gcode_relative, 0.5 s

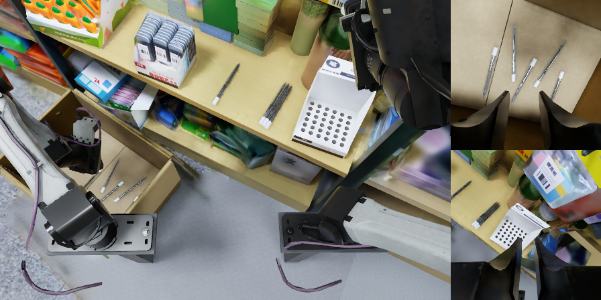R 182 -198 803, 89 -3 -45, 13 -93 34, 15. L 256 374 183, 45 -22 -87, -29 -95 8, 36. Camera -116 -5 1154, 39 -2 -92, -1 -100 1

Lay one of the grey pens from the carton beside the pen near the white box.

T1 G91 G1 X2.2 Y-0.7 Z4.5 A0.9 B-1.4 C-0.9 S14.6
T2 G91 G1 X-6.5 Y3.2 Z-84.9 A0.9 B-2.1 C-1.3 S35.3
